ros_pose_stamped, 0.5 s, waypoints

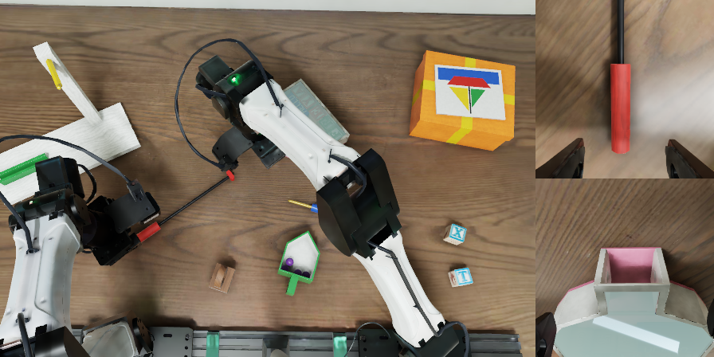R 394 22 69, 15 -22 -96, 80 60 -2, 90. L 197 275 74, 13 -21 -97, -80 -60 3, 49. Camera 27 30 892, 33 -1 -95, 1 -100 2
right_pose: {position: {x: 0.3939, y: 0.0221, z: 0.0694}, orientation: {x: 0.439, y: 0.888, z: -0.066, w: 0.115}}
right_gripper: {position: 0.0898}
left_pose: {position: {x: 0.1965, y: 0.2752, z: 0.0738}, orientation: {x: 0.889, y: -0.440, z: 0.107, w: 0.068}}
left_gripper: {position: 0.0492}

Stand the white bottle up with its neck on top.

right_pose: {position: {x: 0.3936, y: 0.0203, z: 0.0682}, orientation: {x: 0.443, y: 0.886, z: -0.068, w: 0.119}}
right_gripper: {position: 0.0904}
left_pose: {position: {x: 0.1997, y: 0.2766, z: 0.0792}, orientation: {x: 0.889, y: -0.439, z: 0.111, w: 0.061}}
left_gripper: {position: 0.0504}
